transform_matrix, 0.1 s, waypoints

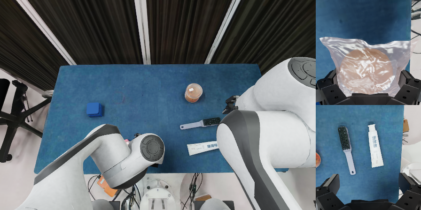R 329 -239 307, -2 0 -100, -100 0 2, 85. L 266 107 99, 6 30 -95, -98 18 0, 78. Camera 198 -4 857, 35 0 -94, -1 -100 0
right matrix: 0.004 -1.000 -0.017 0.329 -1.000 -0.004 0.004 -0.239 -0.004 0.017 -1.000 0.307; gripper: 0.085
left matrix: -0.176 -0.983 0.056 0.266 -0.936 0.185 0.299 0.107 -0.304 0.001 -0.953 0.099; gripper: 0.078

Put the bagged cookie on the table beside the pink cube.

left matrix: -0.091 -0.996 0.011 0.236 -0.943 0.090 0.320 0.126 -0.319 0.018 -0.947 0.100; gripper: 0.079
